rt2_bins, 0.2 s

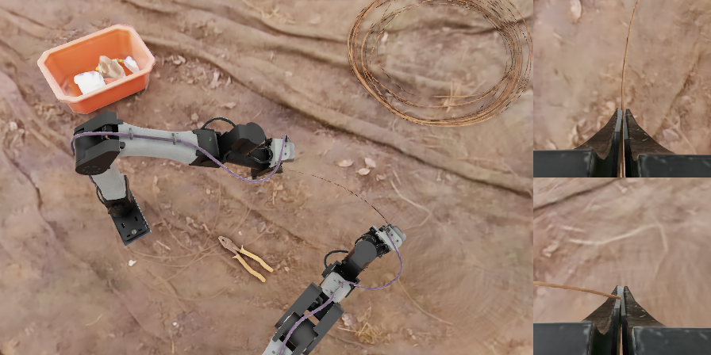R 641 -120 103, 97 21 -13, 19 -97 -13, 0. L 425 146 245, 72 -38 -58, -48 -87 -3, 2. Camera 161 -242 1381, 18 32 -93, 87 -50 0

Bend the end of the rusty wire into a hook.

0 128 128 128 153 132 126 254 129 125 131 128 128 128 254
